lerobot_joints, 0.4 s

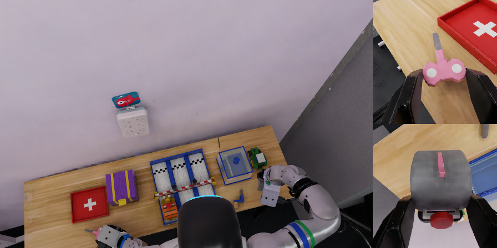R joints -49 -76 66 7 -49 -37 38, 264 -251 102, 20 -5 -98, 29 96 2, 50. L joints 17 18 -19 12 -46 -28 55, 119 329 39, 35 80 -48, 90 -42 -5, 44. Camera -32 31 1159, 44 -1 -90, -5 -100 -1
{"right_j1.pos": -49.0, "right_j2.pos": -76.1, "right_j3.pos": 66.5, "right_j4.pos": 7.5, "right_j5.pos": -48.9, "right_j6.pos": -36.9, "right_j7.pos": 37.8, "right_grip.pos": 63, "left_j1.pos": 17.3, "left_j2.pos": 18.2, "left_j3.pos": -19.1, "left_j4.pos": 11.7, "left_j5.pos": -46.3, "left_j6.pos": -28.4, "left_j7.pos": 55.4, "left_grip.pos": 55}

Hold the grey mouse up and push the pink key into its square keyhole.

{"right_j1.pos": -56.0, "right_j2.pos": -78.3, "right_j3.pos": 62.1, "right_j4.pos": 3.5, "right_j5.pos": -23.1, "right_j6.pos": -33.1, "right_j7.pos": 57.8, "right_grip.pos": 10, "left_j1.pos": 21.5, "left_j2.pos": 22.1, "left_j3.pos": -25.6, "left_j4.pos": 5.6, "left_j5.pos": -36.0, "left_j6.pos": -25.3, "left_j7.pos": 57.9, "left_grip.pos": 0}
